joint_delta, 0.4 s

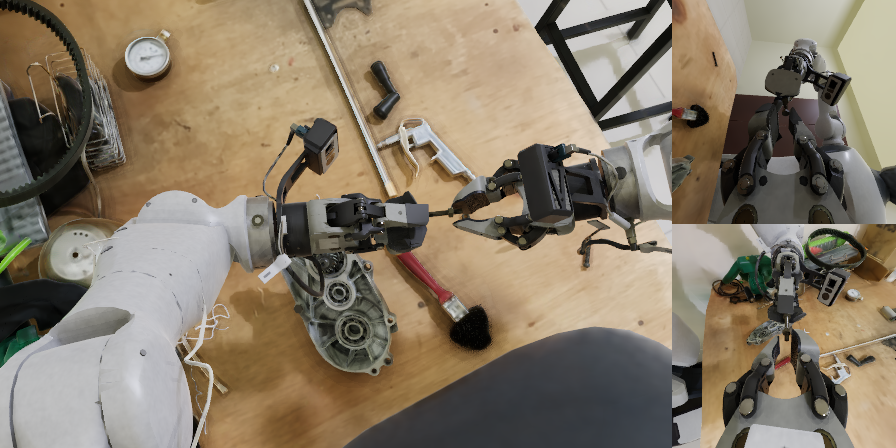R joints 30 -6 -60 -111 -40 -31 -26, 338 -188 215, 31 91 -29, 95 -33 -1, 15. L joints -7 -104 80 -56 -165 -53 -84, 354 -145 223, -34 -94 1, 9 -2 100, 8. Camera 194 28 1017, 23 -11 -97, -44 -90 0

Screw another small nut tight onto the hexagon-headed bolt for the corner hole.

R599546552407633478859499 L500500500500500500500492
